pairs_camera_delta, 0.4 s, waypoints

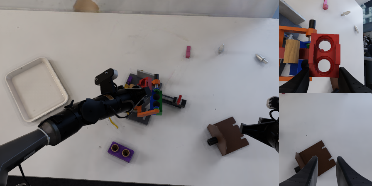R 326 77 646, 13 -21 97, 98 14 -11, 23. L 8 6 750, 63 -18 75, 69 -31 -65, 38. Camera 873, -2 -43 -90

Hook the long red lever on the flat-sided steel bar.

R: position x=+0 y=+0 z=+0 grip=-1 | L: position x=+0 y=+3 z=+4 rotation rx=-0.2 ry=+0.0 rz=+0.1 grip=-38
